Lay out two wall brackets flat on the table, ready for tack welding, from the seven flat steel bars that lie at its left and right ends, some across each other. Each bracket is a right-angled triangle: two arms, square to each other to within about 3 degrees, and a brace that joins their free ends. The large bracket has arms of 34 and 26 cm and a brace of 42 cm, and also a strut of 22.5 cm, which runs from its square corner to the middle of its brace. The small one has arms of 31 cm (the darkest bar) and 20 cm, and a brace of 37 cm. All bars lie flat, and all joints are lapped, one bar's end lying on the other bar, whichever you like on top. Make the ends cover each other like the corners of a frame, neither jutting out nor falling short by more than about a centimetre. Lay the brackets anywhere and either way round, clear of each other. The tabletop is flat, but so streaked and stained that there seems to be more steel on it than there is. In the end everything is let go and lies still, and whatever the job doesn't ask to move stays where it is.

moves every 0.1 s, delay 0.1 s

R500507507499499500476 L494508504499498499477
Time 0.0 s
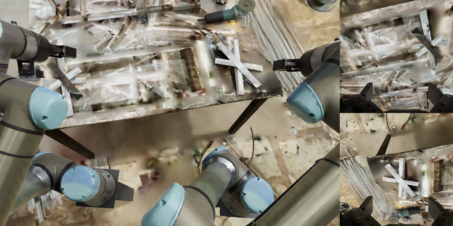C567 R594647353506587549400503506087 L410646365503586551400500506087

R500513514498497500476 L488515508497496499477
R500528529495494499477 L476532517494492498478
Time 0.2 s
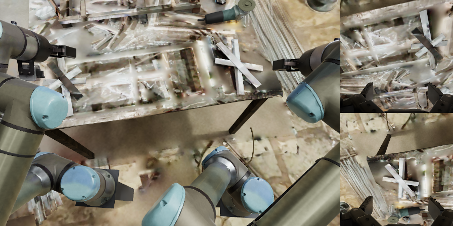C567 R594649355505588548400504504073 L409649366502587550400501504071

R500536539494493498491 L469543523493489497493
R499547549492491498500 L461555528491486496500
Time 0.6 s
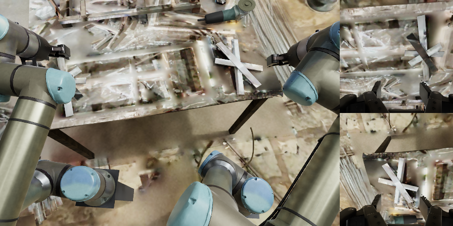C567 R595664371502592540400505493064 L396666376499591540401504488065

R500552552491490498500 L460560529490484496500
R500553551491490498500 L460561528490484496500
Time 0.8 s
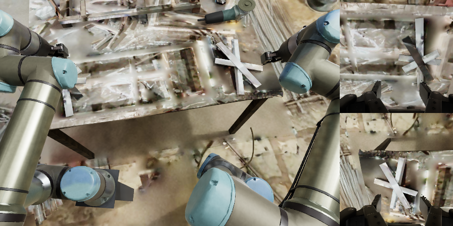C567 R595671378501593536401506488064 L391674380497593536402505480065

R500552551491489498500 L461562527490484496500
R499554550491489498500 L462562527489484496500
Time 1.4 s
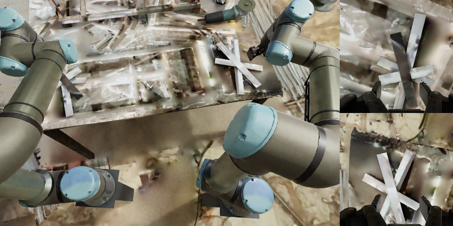C567 R595701405498598519406505467064 L371708395497599515414504450065

R500560544490488497500 L473562519490484496500
R500559538490488497500 L482548513491488497500
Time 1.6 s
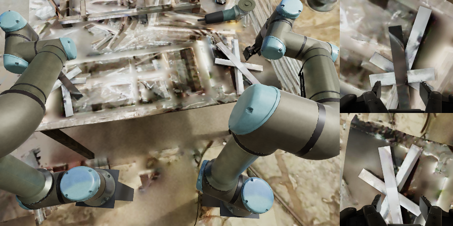C567 R596714415498599511410503457064 L365723400499600506421503439065

R500557534491488498500 L488536508493490498500
R500544523493491499500 L496517503497495499500
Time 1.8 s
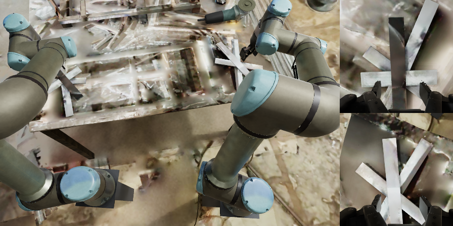C567 R596722420499600507412502452064 L363729402499600502424501435065

R500533515494493499500 L497508501
R500516505497497499500
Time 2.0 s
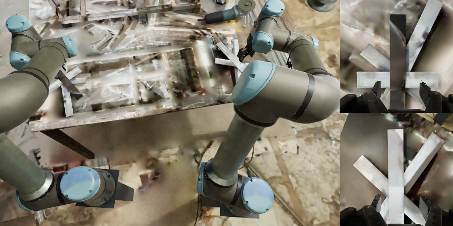C567 R596730424499600502415501447064 L362732402500600500426500432065

R500507502
hold
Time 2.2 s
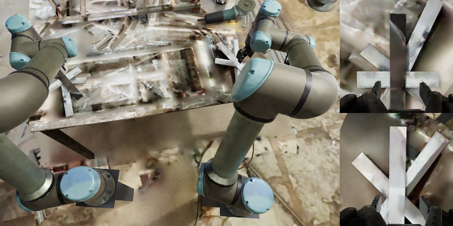C567 R596733425500600500416500445064 L362732402500600500426500432065

hold
hold
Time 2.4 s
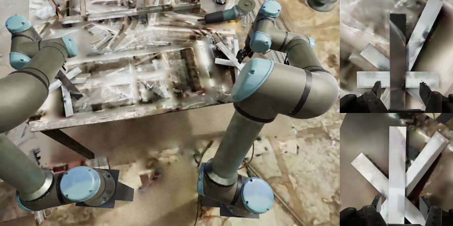C567 R596733425500600500416500445064 L362732402500600500426500432065

hold
L500508501
L500516502
L500530502
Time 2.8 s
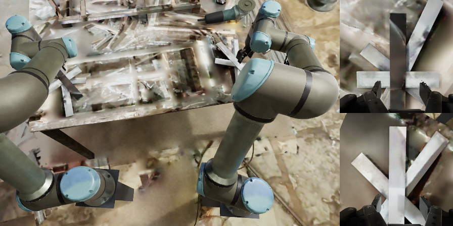C567 R596733425500600500416500446064 L362734403500600501426500432065

L500538502
L500536501
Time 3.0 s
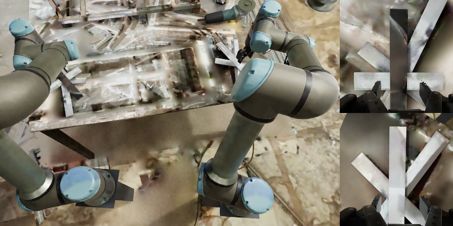C567 R596733425500600500416500446064 L362740403500600501426500432065

L500528500
L500517500
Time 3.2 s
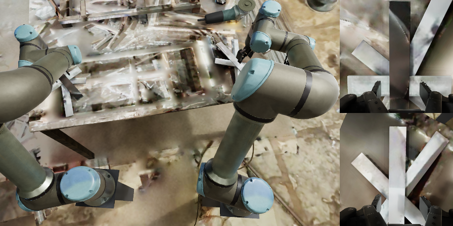C567 R596733425500600500416500446064 L362745403500600501426500432065

L500512500
L500506500
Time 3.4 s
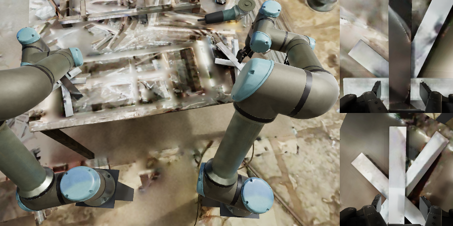C567 R596733425500600500416500446064 L362748403500600501426500432065

L500503500
L500501500500500500492
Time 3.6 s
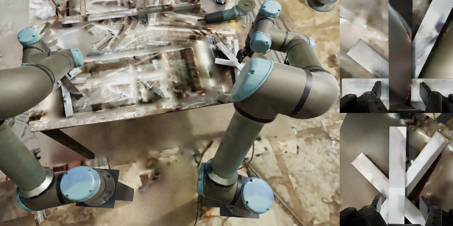C567 R596733425500600500416500446064 L362749403500600501426500432065

L500501500500500500492
L500501500500500500486
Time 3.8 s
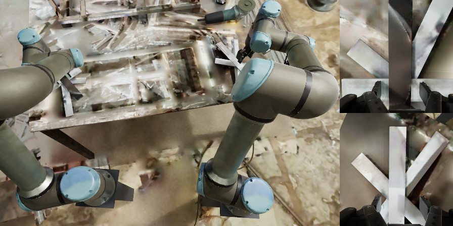C567 R596733425500600500416500446064 L362749403500600501426500432060

L500501500499500499493
L500501500500500499488
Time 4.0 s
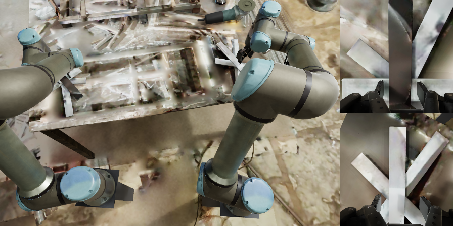C567 R596733425500600500416500446064 L362749403500600500426500432050

L500500501500500500494
L500500500500500501460
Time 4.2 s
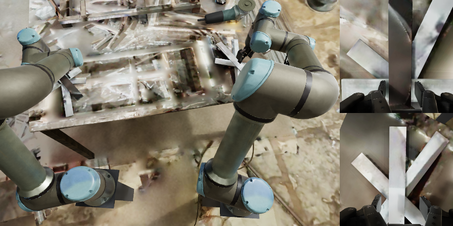C567 R596733425500600500416500446064 L361749403501600501426501432044

L500499501500500500460
L502490501500500500460
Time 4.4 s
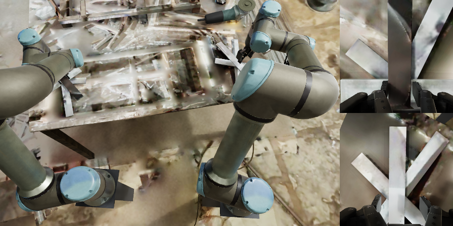C567 R596733425500600500416500446064 L361749403500600500426500432037

L504481501500500500464
L522473499500498500463
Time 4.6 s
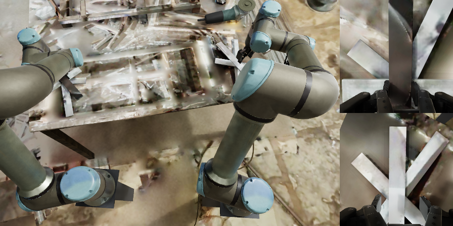C567 R596733425500600500416500446064 L362748403500600500426500432037

L540473499500496500463
L561481498500493500490
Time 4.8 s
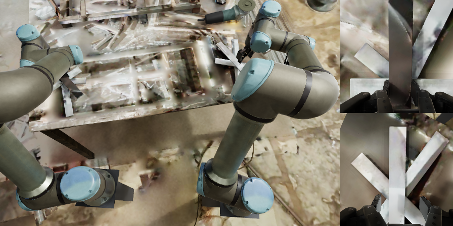C567 R596733425500600500416500446064 L368741403501600500428501431037

L567490498500492500490
L572497497500491500490
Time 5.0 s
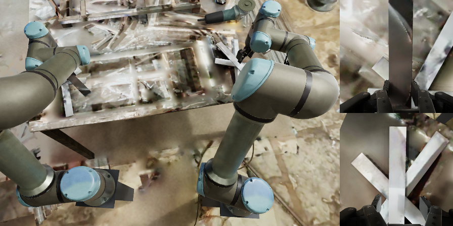C567 R596733425500600500416500446064 L380739402500600500432500427037

L572498497500491500490
L572502497500491500490
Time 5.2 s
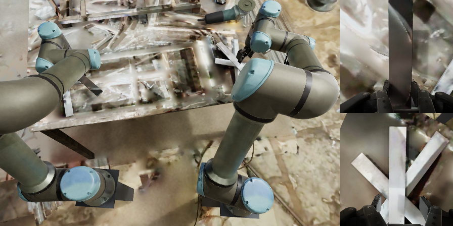C567 R596733425500600500416500446064 L390739401501600500435500424037

L571504497500491501490
L566512497500492501490
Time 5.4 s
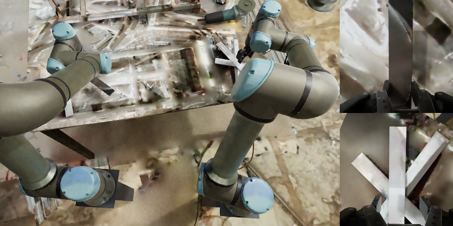C567 R596733425500600500416500446064 L406740400501600500440500420037

L561517497500492500490
L544520498500494500490
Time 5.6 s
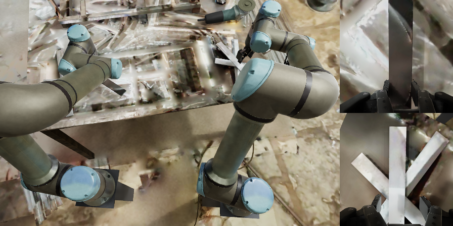C567 R596733425500600500416500446064 L418742399500600500445500417037

L532517498500496500490
L514510499
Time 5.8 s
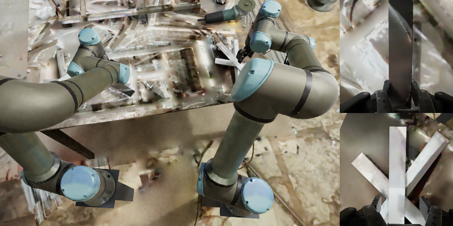C567 R596733425500600500416500446064 L423745399501600500447500415037

L506505499
hold
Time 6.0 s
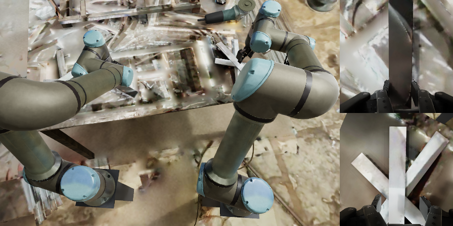C567 R596733425500600500416500446064 L426746399500600500447501415037

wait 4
R498507505 L500509500
R495514509 L501517500
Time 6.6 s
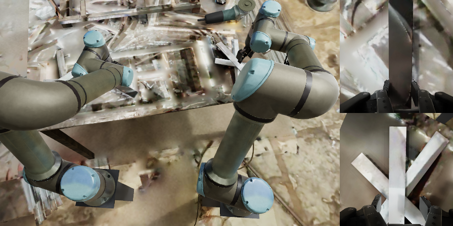C567 R596733425500600500416500446064 L426747399500600500447500415037

R492528515 L501519500
R491536516 L501514500
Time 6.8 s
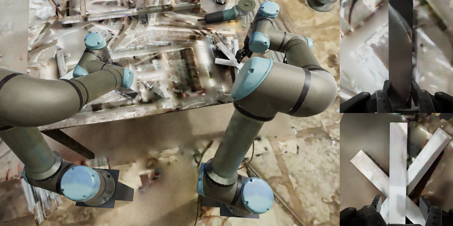C567 R595736427500600500416500446064 L426750399500600500447500415037

R494536512 L500507500
R497529506 L500503500
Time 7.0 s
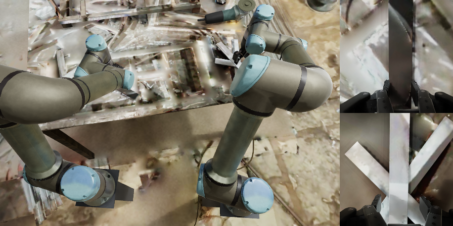C567 R594743430500600500416500446064 L426752399500600500447500415037

R499519501
R499515500
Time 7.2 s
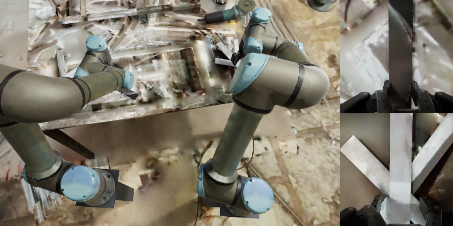C567 R593747431500600501416500446064 L426753399500600500447500415037

R499507500 L500500500500500500514
R499504500 L500500500500500500514
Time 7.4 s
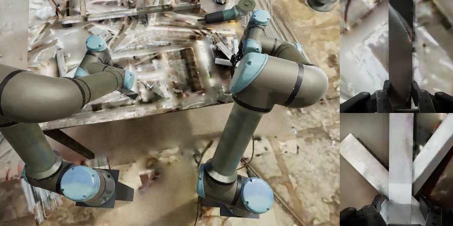C567 R593750431500600501416500446064 L426753399500600500447500415037

R499502500500500500492 L500500500500500500514
R499502500500500500492 L500500500500500500509
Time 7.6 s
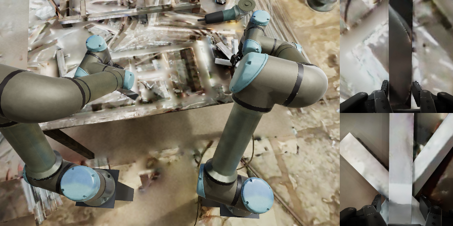C567 R593750431500600501416500446064 L426753399500600500447500415047

R499502500500500500487 L499490500
R499501500499500500494 L499481500
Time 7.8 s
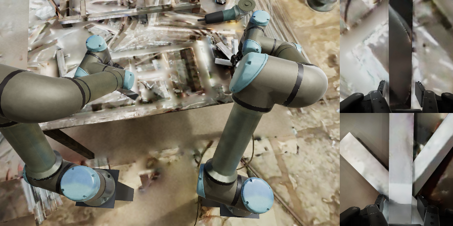C567 R593750431500600501416500446056 L426753399500600500447500415051

R500501500499500500489 L486465501500495500513
R500500500500500500493 L473457502500489500513
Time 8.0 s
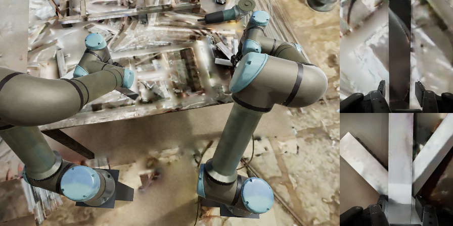C567 R593750431500600500416500446050 L425747398500600500448500414052

R500500500500500500460 L454458503501477500512
R500500500500500500460 L445466504501469500500
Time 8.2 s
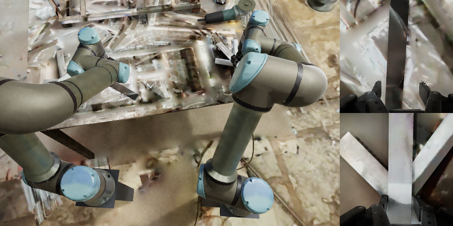C567 R593751430500600500416500446044 L418739399500600500458500409064

R499490501500500500460 L437479504500464500500
R497482501500500500462 L437486504500464500500
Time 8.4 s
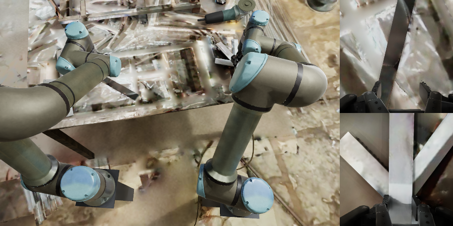C567 R593750431500600500416500446038 L409735400500600500475500403064

R479472504500497500462 L437494503500464500500
R462468507501495500462 L438498503500464500500
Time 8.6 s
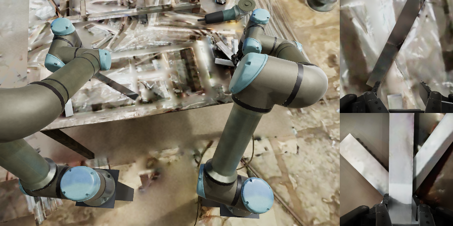C567 R591746431500600499416500445038 L395733401500600500503500400064

R442476510501492500490 L437500503500464500500
R435484511501491500490 L437501503500464500500
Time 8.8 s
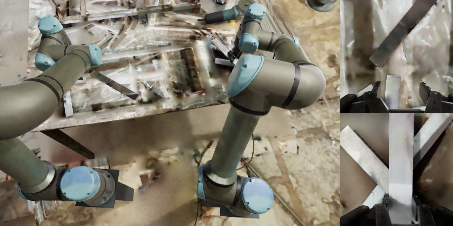C567 R582740433500600500419500441038 L384733402500600500526500403064

R429494512500490500490 L440501503500466500500
R430498511500490500490 L445500503500468500500
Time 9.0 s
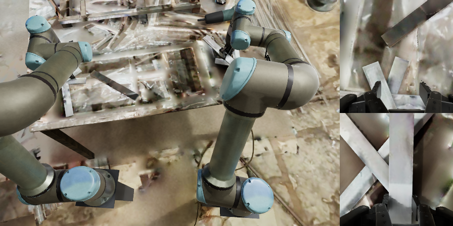C567 R572739435500600500422500437038 L375733403500600500542501409064

R430500512500490500490 L458500502500476500500
R429500511500489500490 L469500501500482500500
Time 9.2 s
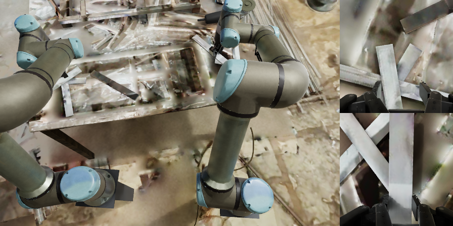C567 R559739437500600500426500433038 L366733404500600500558501419064

R429500511500489500490 L485501500500491500500
R429500511500490500490 L493500500500496500500
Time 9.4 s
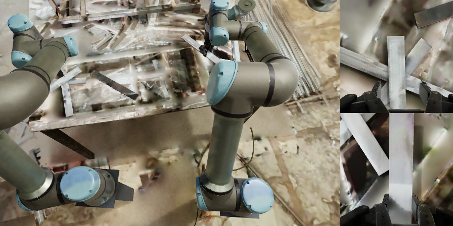C567 R546739439500600500431500428038 L361733404500600500566501425064

R430502512500490500490
R429504511500490500490
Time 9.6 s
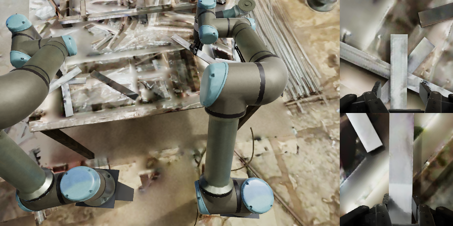C567 R530739443500600500437500422038 L360733404499600500567501426064

R435512510500490500490
R440517509500491500490
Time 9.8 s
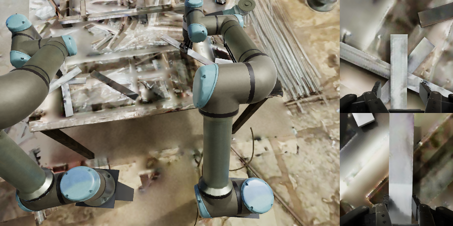C567 R521740444500600500441500419038 L360733404499600500567501426064

R457519507500493500490
R468515505500495500490
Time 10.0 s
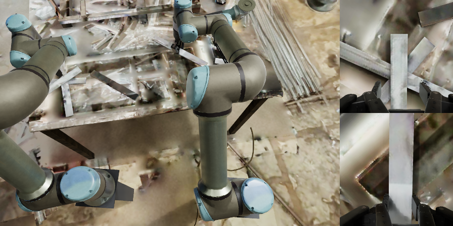C567 R511743446500600500445500416038 L360733404499600500567501426064

R486509502
R493503502
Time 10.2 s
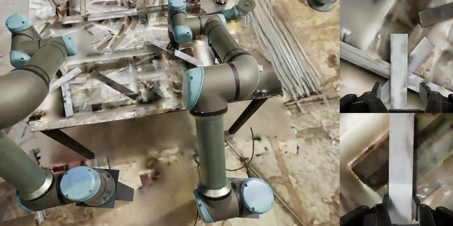C567 R505746447500600500448500414038 L360733404499600500567501426064

hold
hold
